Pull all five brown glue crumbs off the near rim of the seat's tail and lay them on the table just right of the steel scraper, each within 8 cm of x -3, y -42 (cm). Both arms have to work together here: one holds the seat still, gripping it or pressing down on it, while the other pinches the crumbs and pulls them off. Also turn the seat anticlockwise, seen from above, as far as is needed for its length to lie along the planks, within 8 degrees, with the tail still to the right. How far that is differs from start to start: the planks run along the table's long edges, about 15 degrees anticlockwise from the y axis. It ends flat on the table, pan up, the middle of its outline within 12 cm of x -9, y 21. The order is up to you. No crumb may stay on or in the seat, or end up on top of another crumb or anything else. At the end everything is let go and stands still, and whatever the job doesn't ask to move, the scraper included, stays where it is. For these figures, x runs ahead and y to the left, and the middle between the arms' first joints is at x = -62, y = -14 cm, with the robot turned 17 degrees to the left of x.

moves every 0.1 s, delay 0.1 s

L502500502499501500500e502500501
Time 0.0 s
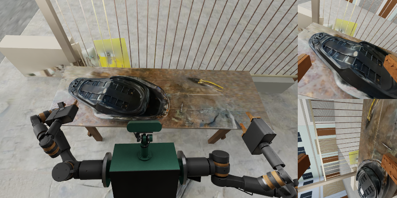C558 R621680339497534594500594466072e676706247 L388706374500536593594469512072e343721354

L509500507497503501500e506500504
L519503514492505503500e512501508
L528506521488507504500e518502512
L536509528485510504500e524505515
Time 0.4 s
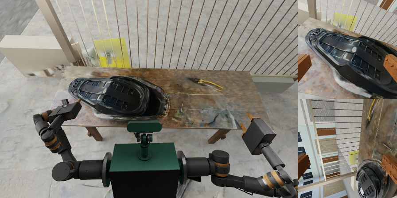C558 R621680339497534594500594466072e676706247 L395708381505547588596474509072e348723358

L543514533483511505500e529508517
L549520536482511506500e533509518
L553526539482512507500e537511518
L554533540482512507500e539514516
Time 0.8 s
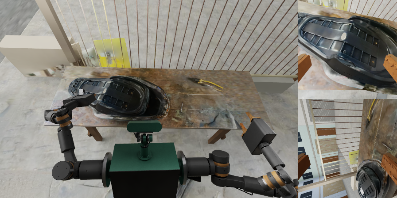C558 R621680339497534594500594466072e676706247 L415717397514570570599483498072e361727365

L554541539483511507500e540515514
L553546537484511508500e541516512
L550549533485510508500e541515509
L546549528487509507500e539515507
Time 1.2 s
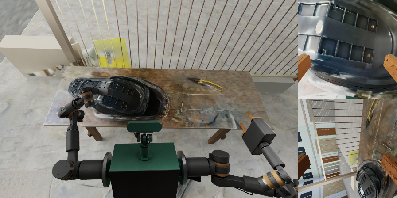C558 R621680339497534594500594466072e676706247 L434734412515585551599491486072e375732370

L540548523490508507500e536514504
L533544518492507507500e532512502
L525537513493505506500e526510501
L518526509496504504500e519507500
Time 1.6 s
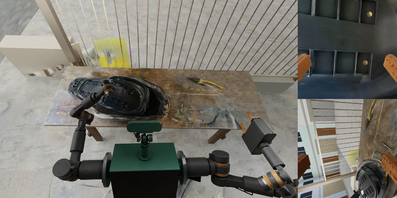C558 R621680339497534594500594466072e676706247 L449754422511593536597498476072e389738372

L511514505498503502500e511503500
L504503501e504500500
L501497500
L501496500
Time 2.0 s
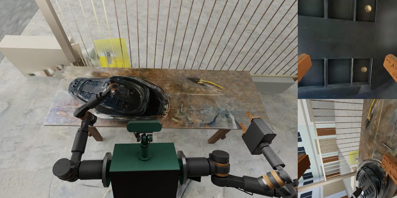C558 R621680339497534594500594466072e676706247 L453760424509594532596500473072e394740372

L500497500
L500497501
L500496501
L500498500
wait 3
R500500500500500500460 L500505501500500500460
R500500500500500500460 L500510503500500500460
R500500500500500500460 L499513503500500500460
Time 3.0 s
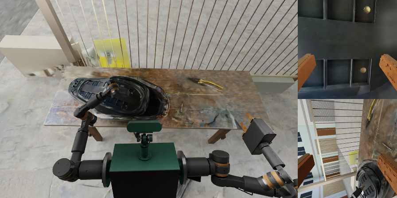C558 R621680339497534594500594466057e676706247 L453761424509594532596500473057e394741372

R500500500500500500470e508498514 L499512503500500500460
R500500500500500500481e510498517 L499507502500500500460
R499501501500499500493 L499507501500500500471
L499509502500500500483
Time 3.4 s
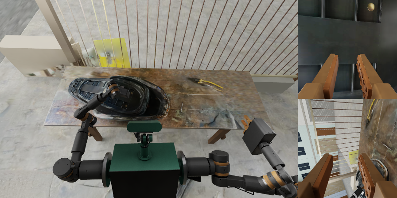C558 R621680339497534594500594466023e678705251 L453765425510594533596500473006e393744371

L500509502500500500494
Re507498513 L500507502
Re506497513 L499507501
L499507501
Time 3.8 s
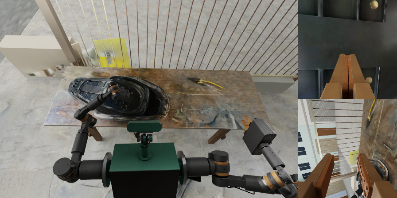C558 R621680339497534594500594466023e679705252 L453768426510594533596500473000e393746371

L500506501
L500505501
L499505501
L499505501
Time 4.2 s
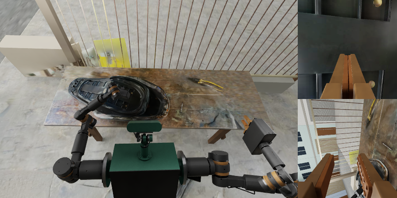C558 R621680339496534594500594466022e679705253 L453770427510594533596499473000e392747371

L500505501
L500504501
Re502498506 L500503501
Re503498506 L500503501
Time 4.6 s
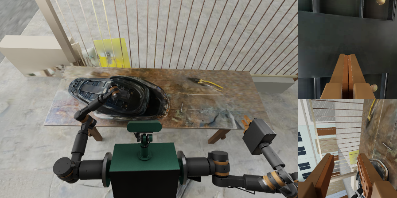C558 R621680339497534594500594466022e679705254 L453772427510594533596499473000e392748370

L500503500
L500503500
L500502500
L500502500
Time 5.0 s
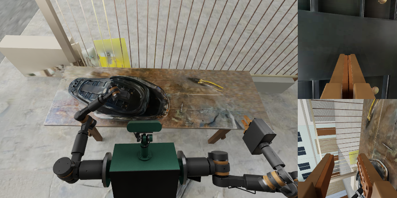C558 R621680339497534594500594466022e680705255 L453773427510594533596500473000e392749370

L499503500
L499503500
L500503500
L500502500
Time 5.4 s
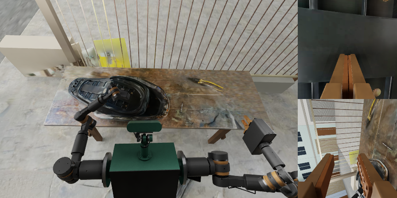C558 R621680339497534594500594466022e680705255 L453774427510594533596500473000e392749370

L500502500
L500503500
L500503500
hold
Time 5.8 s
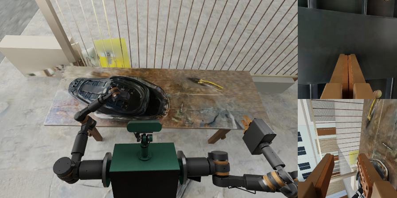C558 R621680339497534594500594466022e680705255 L453774427510594533596500473000e392750370

hold
hold
hold
hold
L500501500
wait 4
R499500501499500500500e498495499
R496499505496500500500e495484499
R491498511492501500500e490469499
R484499517488501499500e484454501
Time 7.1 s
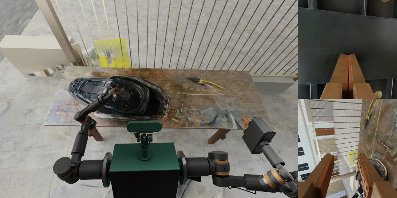C558 R620680340497537593500593463022e678700255 L453774428510594534596500473000e392750370

R478501523484500499500e477443506
R472503530482500499500e471435514
R464506537480500498500e464429525
R457512543479499498500e456426538
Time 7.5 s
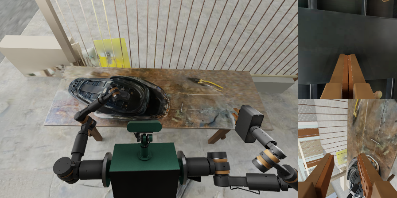C558 R609680351498558582501582442022e668677259 L453774428510594534596500473000e392750370

R449519548478499499500e449429551
R441529550477499499500e442435564
R434540551477498499500e436446576
R428550549477497499500e432460584
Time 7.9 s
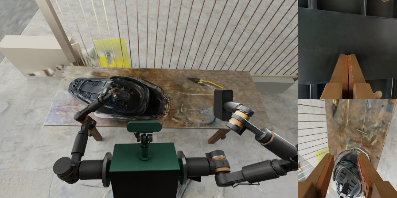C558 R586690370497581559504559419022e645649281 L453774428510594534596500473000e392750370

R423560543477496500500e429475588
R420569534478496501500e428490587
R419574524480496501500e429505582
R420576513481495502500e432516575
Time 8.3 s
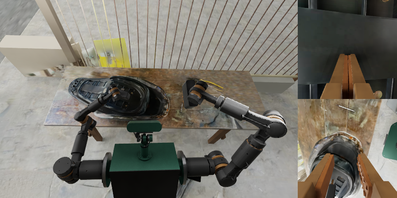C558 R548719386494596526509527404022e613641318 L453774428510594534596500473000e392750370

R425574503482495503500e437525565
R432569494484496503500e443529554
R440560488487497502500e451530542
R451548485489497502500e460527531
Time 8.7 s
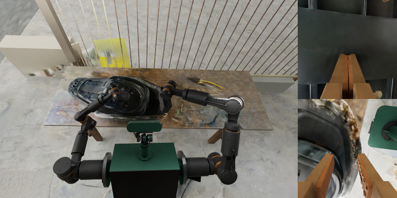C558 R522744385489599505513507401022e591649339 L453774428510594534596500473000e392750370

R464535486492498502500e471521521
R479520492496499501500e483513511
R492508497e493505505
R498502499
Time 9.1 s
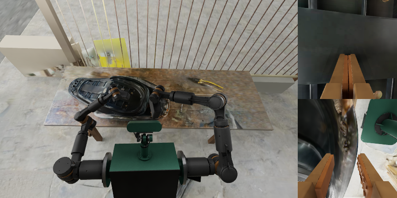C558 R510756381488599495516497401022e580656348 L453774428510594534596500473000e392750370

hold
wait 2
R499506500499500501500
R499512500497500501500
R500509500
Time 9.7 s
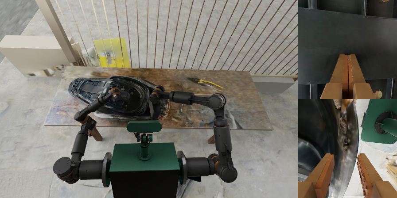C558 R509758380486599494516496401022e580657349 L453774428510594534596500473000e392750370

R500508500
R499510500498500501500
R499508500
R499508499
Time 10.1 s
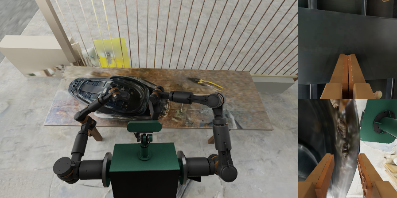C558 R509762380486599491516493402022e579660351 L453774428510594534596500473000e392750370

R499509499
R500506500
R500504499
R499505499
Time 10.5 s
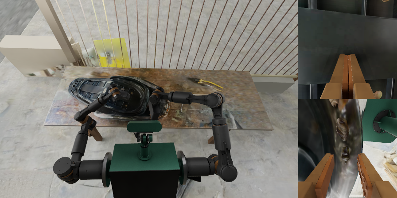C558 R508764380485598491516493402022e579661352 L453774428510594534596500473000e392750370

R499505499
R500504500
R500502500500500500477
R500501500500500500477
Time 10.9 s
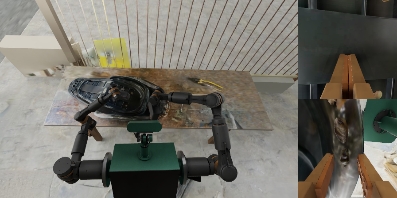C558 R508766380485598491516493402018e579661353 L453774428510594534596500473000e392750370

R500500500500499500486
R500500500500500500492
R500501500500500500492
R500500500500500500492
R500497500
R501495500
R501492501
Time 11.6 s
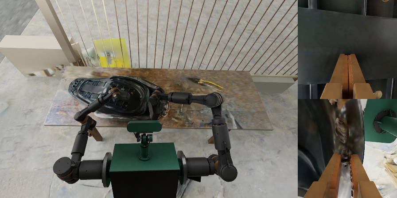C558 R508766380485598491516493402008e579661353 L453774428510594534596500473000e392750370

R501490501
R502489501
R502488501
R501493501
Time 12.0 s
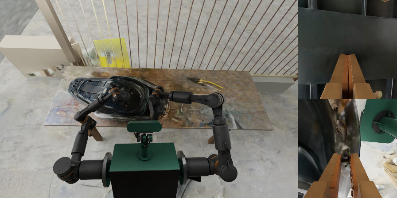C558 R509761380486599490516492402008e580660352 L453774428510594534596500473000e392750370

hold
hold
hold
R506501504e505501502
R524505515502498499493e519504508
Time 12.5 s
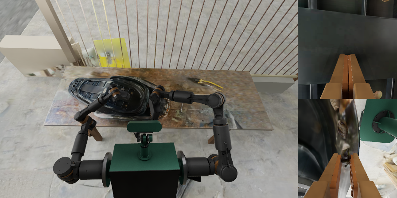C558 R510760381485598491516493402008e584660353 L453774428510594534596500473000e392750370

R549511528503495498493e538508514
R571517535503494498493e555512517
R588525536504493497493e568518515
R599532531504492496493e577523511
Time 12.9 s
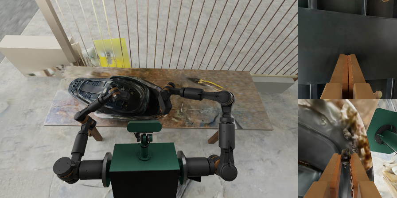C558 R532766394489599495525498403008e598664357 L453774428510594534596500473000e392750370

R604537521503491496493e580528505
R603540510502490496493e580531496
R596540500501491497493e574532489
R584537492501492497493e565529483
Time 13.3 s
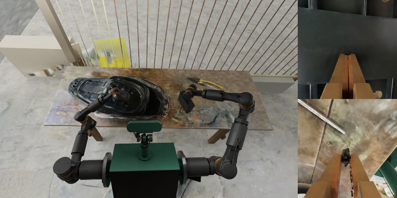C558 R575781403496600500539501408008e630675359 L453774428510594534596500473000e392750370

R568531487501492497493e553525481
R549524486500494498493e539519483
R529514491499497500493e522511488
R511506496e509504495
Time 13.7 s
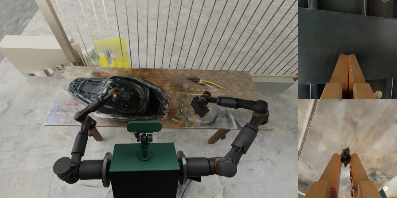C558 R602793400500600501550501413008e650684353 L453774428510594534596500473000e392750370

R502501499
hold
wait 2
R500506500
R500511500
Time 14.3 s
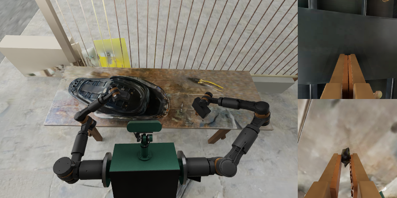C558 R602794400499600501549501413008e652685352 L453774428510594534596500473000e392750370

R500509500
R500507500
R500508500
R500507499
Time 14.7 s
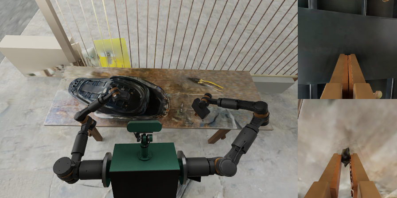C558 R602797399499600501549501413008e651687353 L453774428510594534596500473000e392750370

R500504499
R500502500500500500514
R500501500500500500514
R500495500500500500510
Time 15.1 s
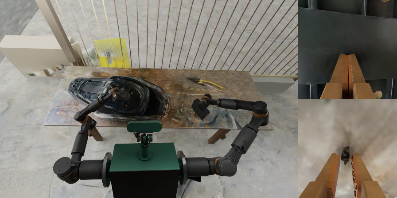C558 R602799399499600501549501413016e651687354 L453774428510594534596500473000e392750370

R500489500
R500486500
R500486501
R500486501
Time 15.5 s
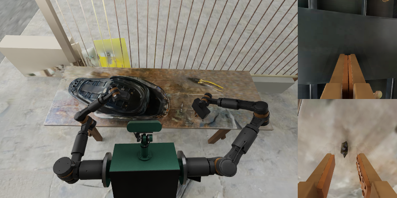C558 R602795399500600500550500413021e652686353 L453774428510594534596500473000e392750370

R500486500
R500492501
R500497501
hold
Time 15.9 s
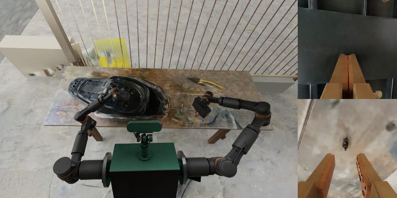C558 R602791399499600500549500413021e652684351 L453774428510594534596500473000e392750370

hold
R495498501e496498502
R480493503499502501500e487494507
R461486506499503503500e475488513
R443479507498503505500e463483517
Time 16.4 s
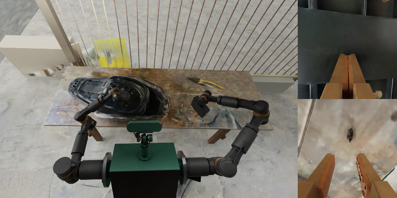C558 R594788400497600499547500412021e645681354 L453774428510594534596500473000e392750370

R428473504497504507500e452479518
R415470499496505507500e444476516
R408468493496504507500e438476513
R404468485495503508500e436477507
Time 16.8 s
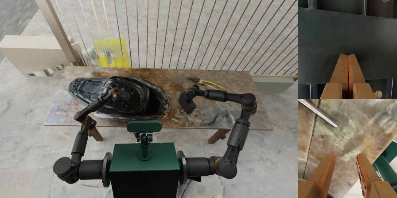C558 R560776398486599492540499408021e624673359 L453774428510594534596500473000e392750370

R406470478494503507500e437479502
R414473474495503506500e441482497
R427478473496502506500e450485494
R445484477496501504500e462490493
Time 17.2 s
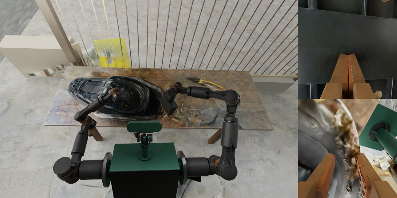C558 R527766388476596485536495407021e603666360 L453774428510594534596500473000e392750370

R467491485497501502500e477495496
R487497494e491498498
R498499499
hold
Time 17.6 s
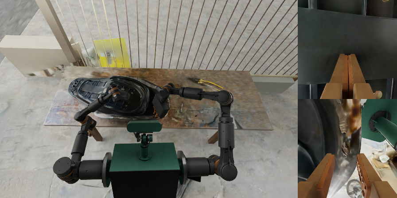C558 R515762382473595482535493407021e594663358 L453774428510594534596500473000e392750370

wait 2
R500504500501500500500
R499507499502500499500
R499508499
R498508498
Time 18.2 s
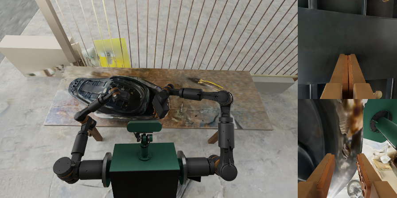C558 R515764382474595484535494407021e593663357 L453774428510594534596500473000e392750370

R499506499
R499505499
R499505499
R499504499
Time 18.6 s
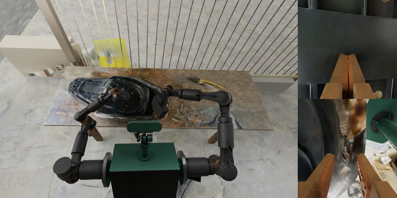C558 R514766382474595485535495407021e592664358 L453774428510594534596500473000e392750370

R499503499
R500502500500500500478
R500501500500500500478
R500501500500500500487
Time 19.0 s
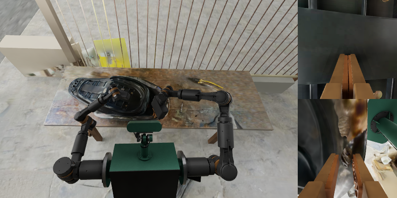C558 R514767382474595484535494407008e592664358 L453774428510594534596500473000e392750370

R500500500500500500493
R500500500500500500493
R500500500500500500493
R501498500
R502496501
R502492502
R502489502
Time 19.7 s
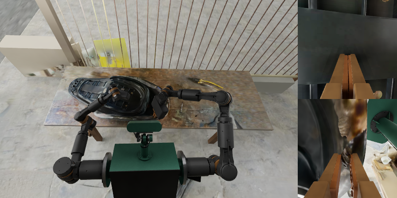C558 R514766382474595484535494407008e592664358 L453774428510594534596500473000e392750370

R503489502
R503489502
R502493501
R500497501
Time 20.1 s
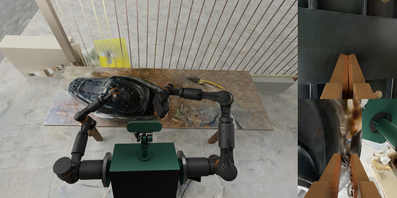C558 R516762383474595484535494407008e594663357 L453774428510594534596500473000e392750370

hold
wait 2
R506501503e505502502
R523506513502499499493e517505505
R546512525504498497493e533509507
